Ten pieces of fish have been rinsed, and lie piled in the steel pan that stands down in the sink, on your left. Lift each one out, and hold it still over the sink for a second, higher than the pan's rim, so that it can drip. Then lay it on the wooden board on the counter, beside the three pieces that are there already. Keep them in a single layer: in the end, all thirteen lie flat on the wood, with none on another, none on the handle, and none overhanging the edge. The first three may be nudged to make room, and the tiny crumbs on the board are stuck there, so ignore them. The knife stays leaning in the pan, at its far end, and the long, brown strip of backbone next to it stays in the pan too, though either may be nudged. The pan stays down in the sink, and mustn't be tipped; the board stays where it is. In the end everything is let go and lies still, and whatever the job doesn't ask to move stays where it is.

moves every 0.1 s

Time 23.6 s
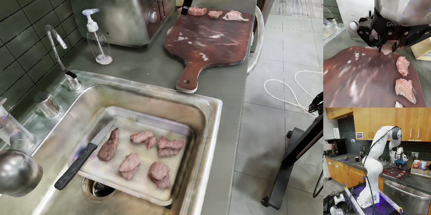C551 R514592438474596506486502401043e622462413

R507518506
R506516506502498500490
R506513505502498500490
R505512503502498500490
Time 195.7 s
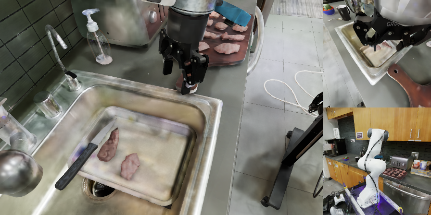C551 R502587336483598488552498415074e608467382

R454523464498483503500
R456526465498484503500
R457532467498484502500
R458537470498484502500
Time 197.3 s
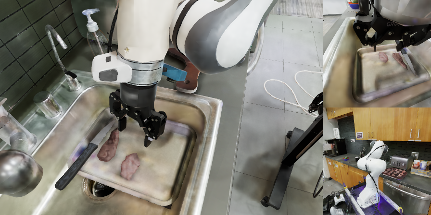C551 R477610314480595475584503446074e586501377

R491522497500496500500
R492521498500497500500
R493519499
R494516500
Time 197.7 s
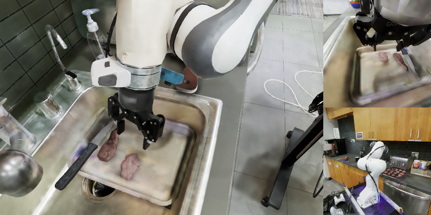C551 R476612314480595475585504448074e586503377

R495514500
R496513500
R497513500
R497513500
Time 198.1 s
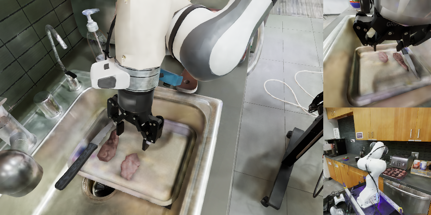C551 R475613314480595475585504448074e585505377

R498510500
R498505500
hold
R500497500
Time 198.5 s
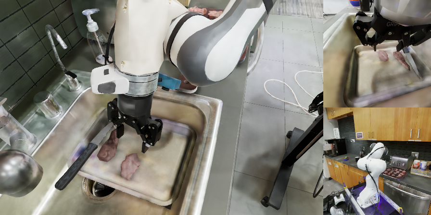C551 R474616314481595475585503448074e584508376

R501497500
R501498500
R502499501
R502499501
R502499501
R502499501
R502499501
R502499501
R499513498
R497528495
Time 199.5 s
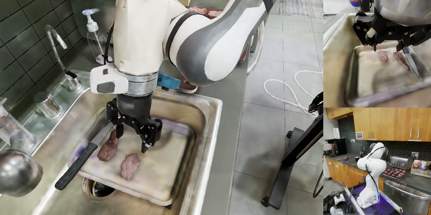C551 R474616313481595475586503448074e584508376

R496530494
R491540491500500500500
R486545490
R483544490
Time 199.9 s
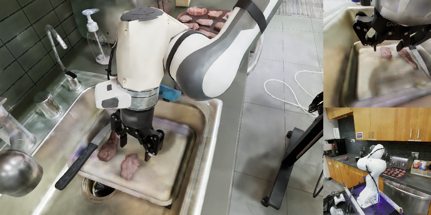C551 R475626311483595475586502449074e583515374

R483541490
R484532493
R485523495
R487514498
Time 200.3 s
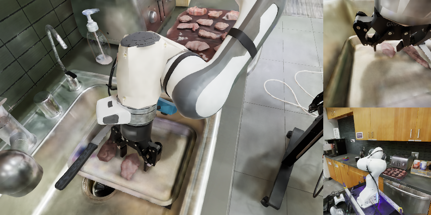C551 R473634309483595474586502449074e583525370

R489508500
R491505501
R493504501
R495505500
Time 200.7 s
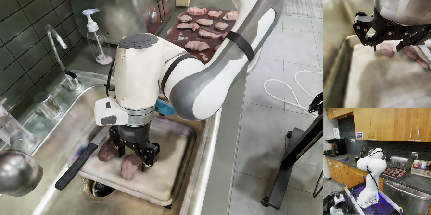C551 R472634309482595475586502449074e583528369

R496505500
R496506500500500500460
R497504500500500500460
R498502500500500500460
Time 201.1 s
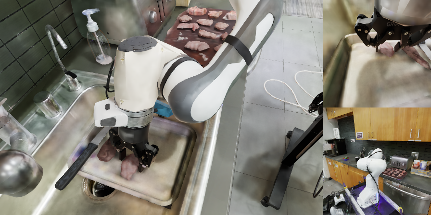C551 R471636309482595475586503449057e583530369

R499500499500500500460
R500499499500500500460
R501501500499500500460
R501501500499500500460
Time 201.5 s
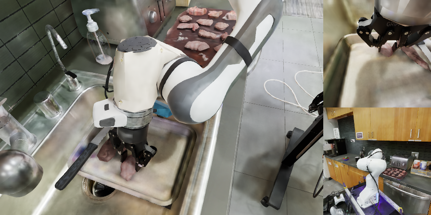C551 R471636309482595475586503449045e584530368

R501501500499500499460
hold
hold
hold
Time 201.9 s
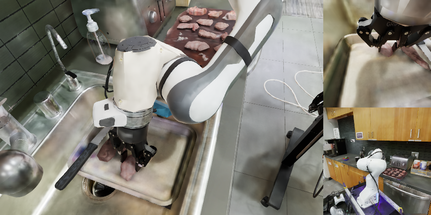C551 R471636309482595475586503449045e584531368

hold
R501488500
R501476500
R503456503500505500490
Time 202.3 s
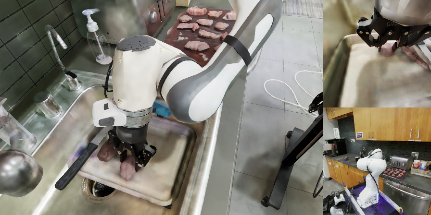C551 R470635309482595475586503449045e584529368

R505438505500510500490
R514427515500517499490
R522424526501523499490
R533431540501527498490
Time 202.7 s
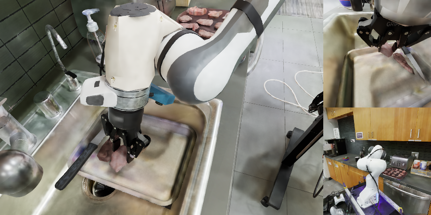C551 R469617309477594476578503437045e584515370

R542439551502528498490
R540458543502521498490
R544460545501522498490
R545458545500524499490
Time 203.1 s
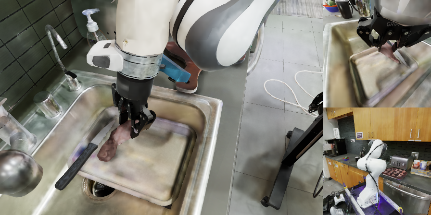C551 R474605320474595482562503422045e589495374

R545454546500526499490
R546451547501526499490
R539460535501519500490
R531472522500512500490
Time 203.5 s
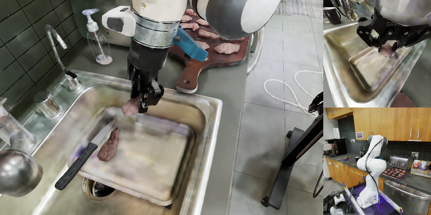C551 R481595331472595489545503411045e596481376

R524484511500507501490
R518492505500504501490
R514495504500503501490
R512494503500503501490
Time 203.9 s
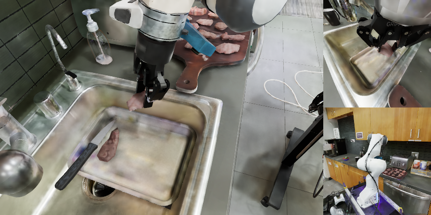C551 R484593333471595489542502409045e599477377

R511494503
R510496502
R507498501
R504501501
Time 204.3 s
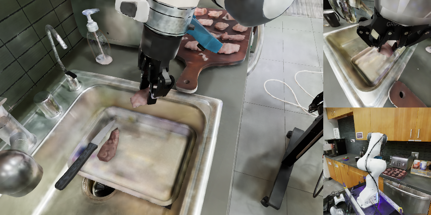C551 R486591333471595490540502408045e601475377

R501502500
R498503500
R497502500
R497502500
R496502499
R497502499
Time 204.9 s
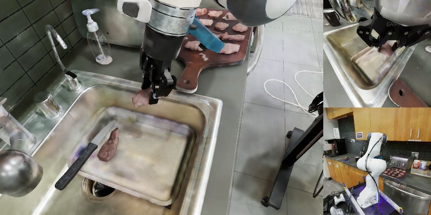C551 R487591334471595490541503409045e601474377

R497502499
R497502499
R497502499
R497502499
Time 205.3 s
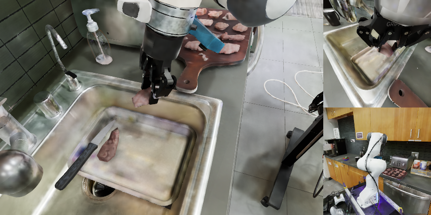C551 R487592334471595490541503409045e601474377

R497501499
R497501499
R497500499
hold
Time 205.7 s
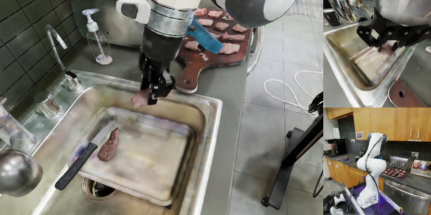C551 R486592334471595490541503409045e600475377

hold
hold
hold
hold
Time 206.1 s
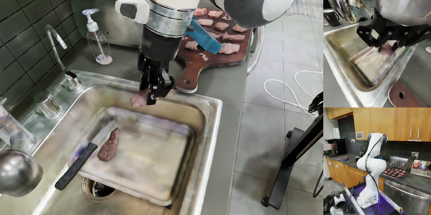C551 R486592334471595490541503409045e600475377

hold
R507499514500504500490
R512497528500509499490
R514497533500510499490
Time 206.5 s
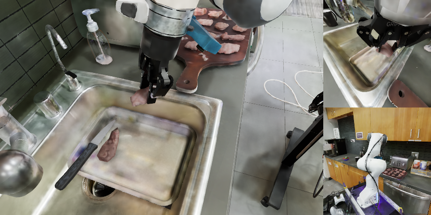C551 R486592336471595491537503407045e601475377

R519493541500512500490
R523490546500514500490
R527488548500515500490
R530487550500515500490
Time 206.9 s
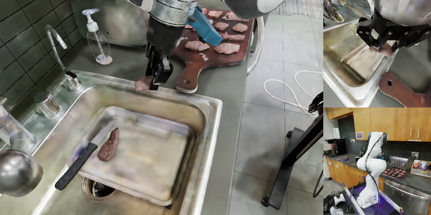C551 R488592348470595496524503403045e603472379

R531487551500516499490
R531488549500515499490
R531488549500516499490
R531488549500516500490
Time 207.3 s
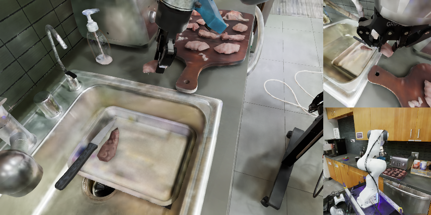C551 R492591360470596501511504401045e607467381

R531489548500516500490
R531489548500515500490
R531489549500515500490
R531489547500515500490
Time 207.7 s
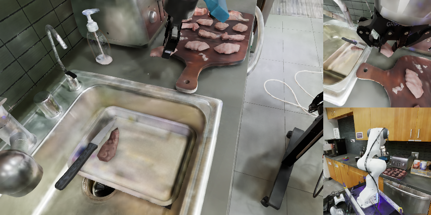C551 R498589376471596506493505400045e612463383

R531488548500516500490
R531488548500516500490
R530489546499515500490
R530490547499515500490
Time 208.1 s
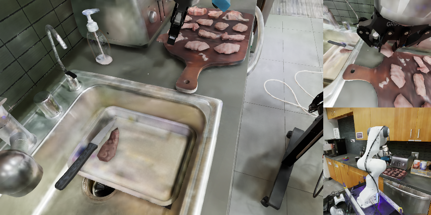C551 R503587390473596511478505403045e615460385

R530492547500516500490
R530493545500515500490
R528503539500515500490
R526511533499513500490
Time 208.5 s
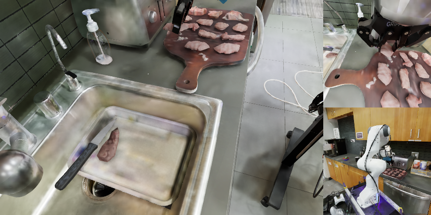C551 R508587403475596516463506407045e618459387

R522515526499511500490
R517512517499508500490
R512514511499505500490
R508515507
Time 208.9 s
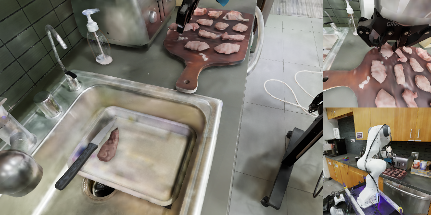C551 R511591408477596518456506410045e617459388

R507517505
R507517505
R506514506
R506512506
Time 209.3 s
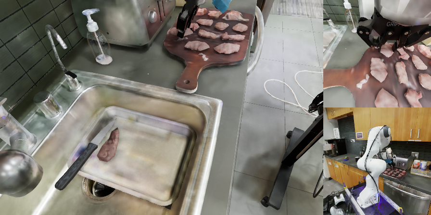C551 R512595408477596518456506410045e615461388

R505511505
R505510505
R505510505
R505507505
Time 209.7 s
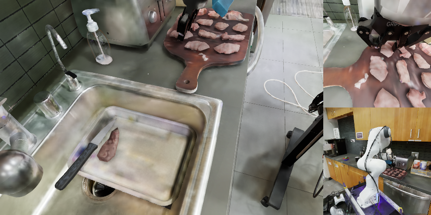C551 R512598408477596517456506410045e613462388

R505504504
R504502504
R504501504
R504500504
R504500504
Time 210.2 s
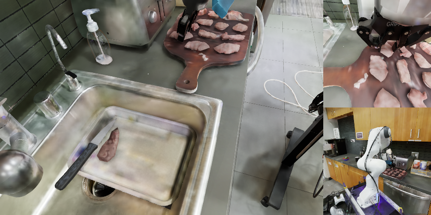C551 R512599409477596518456506410045e613462388

R504501504
R504501503
R504500501
R502499500
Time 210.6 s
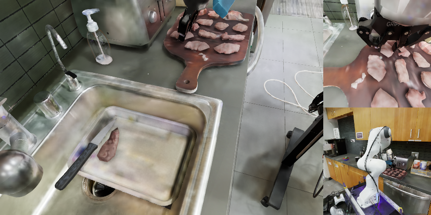C551 R513599410477596517455506411045e613462389

R501499498
R501498498
R501498498
R501498498
R501498498
R501498498
R501498499
R501498499
hold
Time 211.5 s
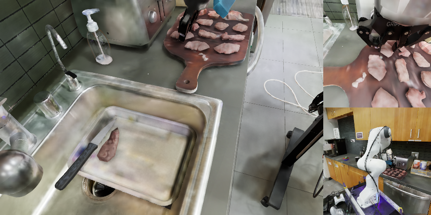C551 R513599409477596517456505411045e613462389

hold
hold
hold
hold
R500500501500500500515
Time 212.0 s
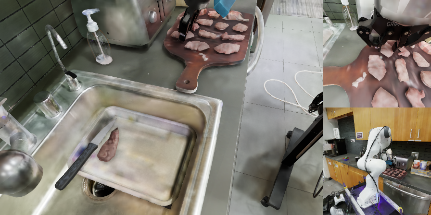C551 R513599409477596517456505411045e613462389

R500500501500500500515
R500500501500500500515
R500500501500500500509
hold
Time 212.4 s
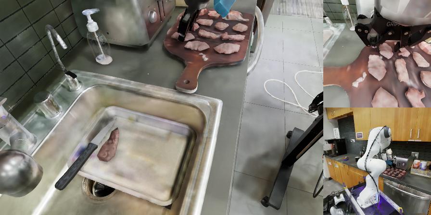C551 R513599409477596517456505411060e613462389

hold
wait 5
R500485500
R500470500
R503450505498496498500
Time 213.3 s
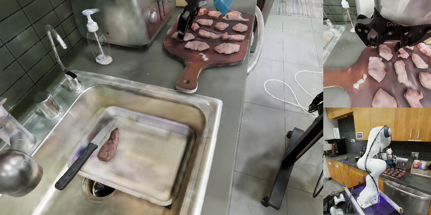C551 R512595410476596517455505411060e616460389

R507435509496493495500
R512430518494491494527
R514430525493490493527
R514440525493490493525
